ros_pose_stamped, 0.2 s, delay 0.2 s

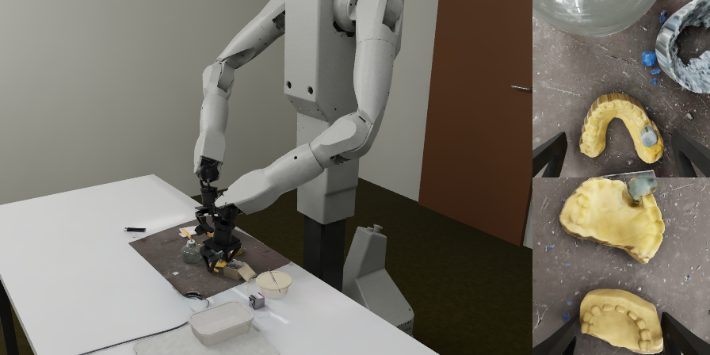R 415 -130 18, 5 26 -96, 99 -16 1, 61. L 526 103 18, 5 -17 -98, -96 -27 -1, 80. Base. Head 0 57. Camera 1298 1519 901, -53 -78 -34, -83 56 0
right_pose: {position: {x: 0.4154, y: -0.1299, z: 0.0180}, orientation: {x: -0.753, y: -0.644, z: -0.105, w: 0.086}}
right_gripper: {position: 0.0613}
left_pose: {position: {x: 0.5259, y: 0.1027, z: 0.0184}, orientation: {x: 0.792, y: -0.603, z: 0.074, w: 0.053}}
left_gripper: {position: 0.0801}
base: {forward: 0.0000, left: 0.0000, turn_left: 0.000}
head: {pan: 0.000, tilt: 0.999}

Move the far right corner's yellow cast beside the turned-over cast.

right_pose: {position: {x: 0.4143, y: -0.1298, z: 0.0169}, orientation: {x: -0.753, y: -0.644, z: -0.105, w: 0.086}}
right_gripper: {position: 0.0476}
left_pose: {position: {x: 0.5251, y: 0.1036, z: 0.0172}, orientation: {x: 0.793, y: -0.603, z: 0.073, w: 0.052}}
left_gripper: {position: 0.0822}
head: {pan: 0.000, tilt: 1.002}
